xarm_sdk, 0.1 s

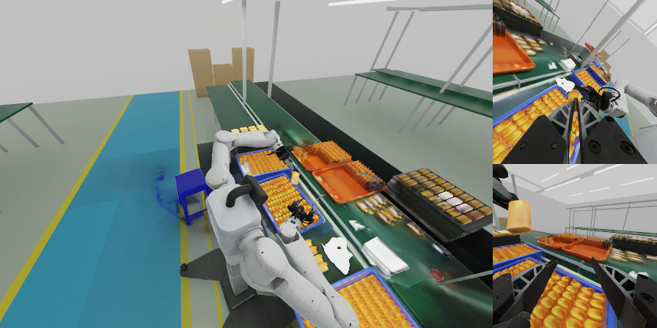R 436 1 226, 91 41 -9, 42 -91 4, 65. L 457 172 334, 13 -91 -40, -71 -36 60, 5. Camera -131 -337 1024, 34 67 -67, 89 -45 0
right.set_servo_cartesian([436.1, 1.0, 226.2, 155.2, -84.4, 49.4])
right.set_gripper_position(673)
left.set_servo_cartesian([457.2, 172.3, 333.6, 123.9, -43.9, -17.1])
left.set_gripper_position(54)

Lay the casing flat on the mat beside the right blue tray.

right.set_servo_cartesian([414.5, 79.3, 264.1, 64.6, -79.6, 149.1])
right.set_gripper_position(687)
left.set_servo_cartesian([457.1, 172.3, 333.6, 123.9, -43.9, -17.1])
left.set_gripper_position(0)
